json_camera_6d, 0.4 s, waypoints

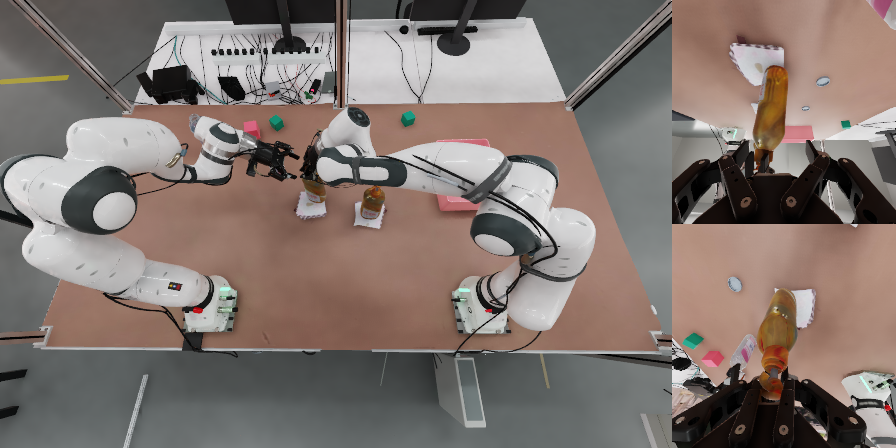R -123 -191 942, -52 27 81, 7 96 -27, 25. L -148 -217 977, 82 26 51, 7 -93 37, 88. Camera 1051, -1 -36 -93
{"right": {"position": [-0.123, -0.191, 0.942], "rotation": [0.852, 0.079, 0.518, 0.074, 0.961, -0.268], "gripper": 0.025}, "left": {"position": [-0.148, -0.217, 0.977], "rotation": [-0.566, 0.270, 0.779, 0.070, -0.926, 0.371], "gripper": 0.088}}

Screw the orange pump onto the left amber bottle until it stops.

{"right": {"position": [-0.123, -0.195, 0.945], "rotation": [0.851, 0.071, 0.520, 0.074, 0.965, -0.252], "gripper": 0.064}, "left": {"position": [-0.149, -0.214, 0.980], "rotation": [-0.565, 0.270, 0.779, 0.070, -0.926, 0.371], "gripper": 0.089}}
